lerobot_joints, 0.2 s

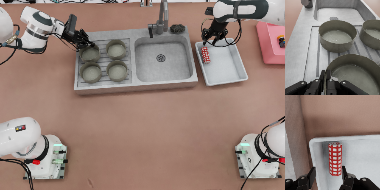R joints 4 31 11 -104 6 125 5, 580 -346 108, -19 12 -98, 9 -99 -14, 55. L joints 19 32 -25 -115 -50 131 126, 577 329 110, -4 -76 -65, -100 1 4, 8. Camera -99 33 1037, 36 1 -93, 0 -100 -1
{"right_j1.pos": 4.2, "right_j2.pos": 30.6, "right_j3.pos": 10.6, "right_j4.pos": -104.0, "right_j5.pos": 5.7, "right_j6.pos": 124.5, "right_j7.pos": 5.1, "right_grip.pos": 62, "left_j1.pos": 18.6, "left_j2.pos": 32.2, "left_j3.pos": -24.8, "left_j4.pos": -115.4, "left_j5.pos": -50.4, "left_j6.pos": 130.9, "left_j7.pos": 126.3, "left_grip.pos": 9}

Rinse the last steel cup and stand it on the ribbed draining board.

{"right_j1.pos": 5.2, "right_j2.pos": 31.5, "right_j3.pos": 9.5, "right_j4.pos": -103.4, "right_j5.pos": 4.0, "right_j6.pos": 125.2, "right_j7.pos": 7.4, "right_grip.pos": 62, "left_j1.pos": 18.2, "left_j2.pos": 33.5, "left_j3.pos": -25.2, "left_j4.pos": -114.1, "left_j5.pos": -50.9, "left_j6.pos": 132.6, "left_j7.pos": 127.9, "left_grip.pos": 0}
